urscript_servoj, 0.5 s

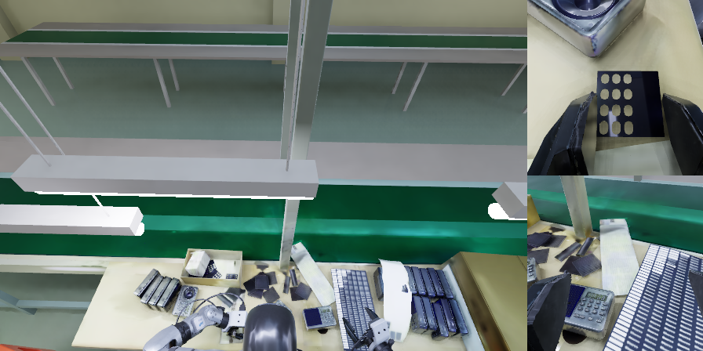R joints 15 -16 -71 -41 24 49 81, 168 -273 157, 88 40 -27, 41 -91 -3, 80. L joints -22 82 -50 -24 -31 0 -40, 151 79 10, -7 -77 -63, -100 7 2, 43. Camera -96 22 1073, 69 2 -72, 3 -100 0
servoj([0.2699, -0.2826, -1.2408, -0.7096, 0.4147, 0.8465, 1.4102]) # right
rq_move(0) # right
servoj([-0.3810, 1.4234, -0.8677, -0.4244, -0.5386, -0.0006, -0.7033]) # left
rq_move(116) # left

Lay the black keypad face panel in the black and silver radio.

servoj([-0.5010, 1.5022, -0.7854, -0.6801, -0.7611, 0.2287, -0.6234]) # left
rq_move(126) # left
